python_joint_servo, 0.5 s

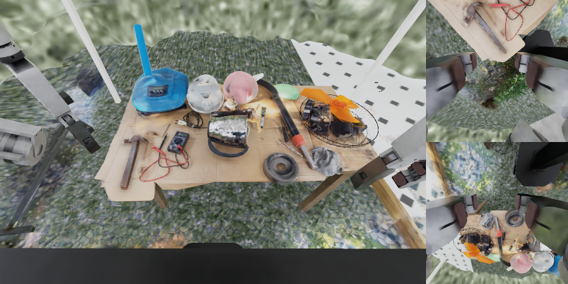R joints 72 48 104 106 -50 70 -159, 287 -457 992, 3 -2 -100, 1 100 -2, 101. L joints -150 -73 112 -106 -69 147 -22, 453 433 968, -4 -5 -100, -65 -75 6, 102. Torso joints 241. Base. Head 0 52. Camera 62 -2 1461, 62 0 -79, 0 -100 0
right.servo_j([1.264, 0.835, 1.821, 1.847, -0.864, 1.227, -2.768])
right.gripper.move(0.101)
left.servo_j([-2.624, -1.273, 1.955, -1.857, -1.205, 2.574, -0.377])
left.gripper.move(0.102)
torso.move(0.241)
base.move(0.000, 0.000, 0.000)
head.move(0.000, 0.910)

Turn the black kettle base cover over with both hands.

right.servo_j([1.264, 0.834, 1.821, 1.847, -0.864, 1.227, -2.768])
base.move(0.017, -0.019, 0.022)
